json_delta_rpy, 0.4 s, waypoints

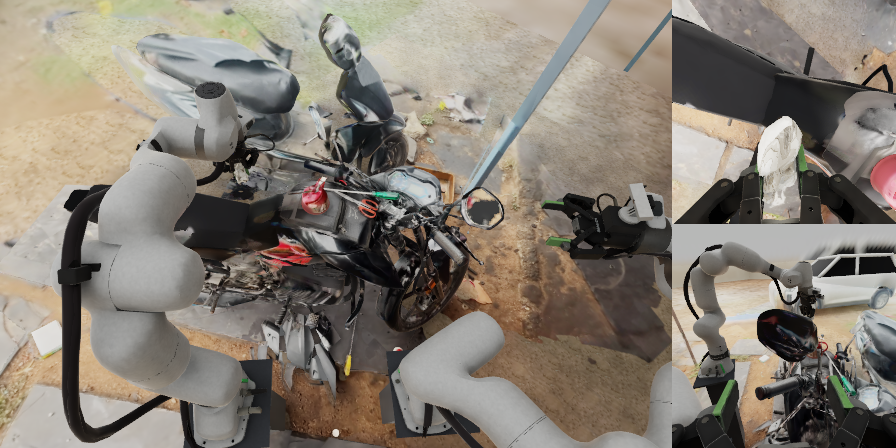R 233 -509 1319, 24 97 -5, 97 -24 0, 90. L 590 230 1105, 11 3 -99, 23 -97 -1, 32. Camera -142 -29 1981, 51 -3 -86, -6 -100 0

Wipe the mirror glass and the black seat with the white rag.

{"right": {"position": {"x": 0.3, "y": -0.5, "z": 0.7}, "rotation": {"roll": 0.1, "pitch": -0.4, "yaw": -0.8}}, "left": {"position": {"x": 1.7, "y": 29.9, "z": -50.0}, "rotation": {"roll": 1.9, "pitch": -3.9, "yaw": 9.7}, "grip": 0.00}}
